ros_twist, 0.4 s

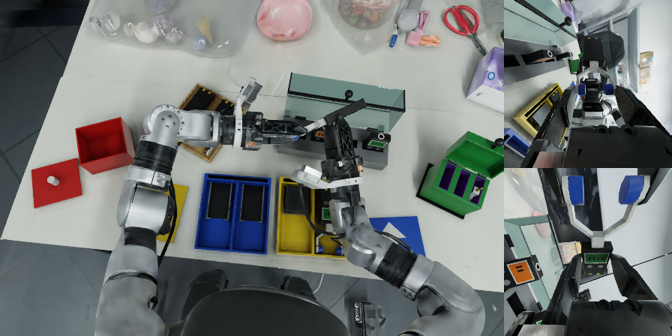R 387 -86 172, 91 28 30, -26 -19 95, 40. L 354 -21 177, 16 -98 -15, -25 -19 95, 54. Camera 94 17 692, 34 5 -94, 15 -99 0

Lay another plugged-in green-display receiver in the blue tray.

right_twist: {linear: {x: -0.002, y: 0.003, z: -0.002}, angular: {x: 0.01, y: 0.00, z: 0.01}}
right_gripper: {position: 0.029}
left_twist: {linear: {x: 0.001, y: -0.001, z: 0.002}, angular: {x: 0.01, y: 0.00, z: 0.00}}
left_gripper: {position: 0.068}
